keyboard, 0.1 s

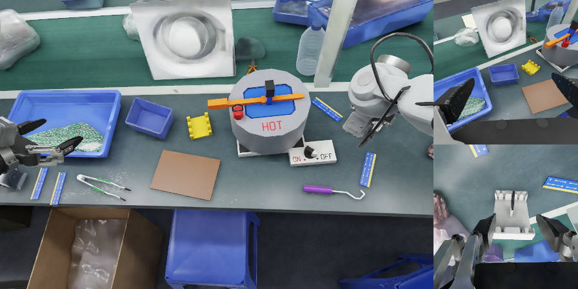R 325 738 436, 31 87 39, -79 1 61, 59. L -391 519 319, 38 56 74, 89 0 -46, 100. Camera 850, -11 89 45, 99 12 0

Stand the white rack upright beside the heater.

R> d2 w1 e1
